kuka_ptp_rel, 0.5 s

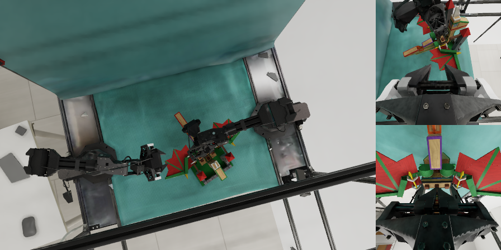R joints 4 11 -2 15 85 74, -84 -76 197, -25 -8 -96, 32 -95 0, 0. L joints -19 -26 32 19 41 -27, -72 111 272, -1 -70 -71, -100 1 0, 39. Camera -94 22 1495, 12 -4 -99, -24 -97 1

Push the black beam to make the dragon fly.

R: PTP_REL {A1 -0.17, A2 1.03, A3 -21.24, A4 0.42, A5 19.80, A6 5.11}
L: GRIP(40.0)
